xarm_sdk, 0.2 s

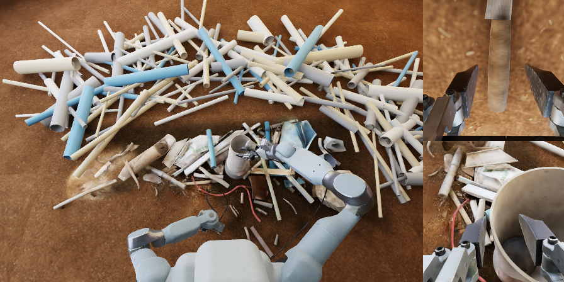R 590 -143 394, 31 65 -69, 90 -43 0, 36. L 257 56 33, 3 7 -100, -88 47 1, 48. Camera 72 42 1576, 45 -3 -89, -5 -100 1
right.set_servo_cartesian([590.1, -143.0, 393.8, 179.6, -46.0, 64.6])
right.set_gripper_position(302)
left.set_servo_cartesian([257.0, 56.3, 32.8, 179.6, 4.6, -118.0])
left.set_gripper_position(402)

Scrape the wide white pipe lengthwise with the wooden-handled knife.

right.set_servo_cartesian([582.9, -159.0, 424.3, 179.7, -46.0, 64.6])
right.set_gripper_position(418)
left.set_servo_cartesian([257.8, 51.9, 68.6, 180.3, 4.4, -118.4])
left.set_gripper_position(487)
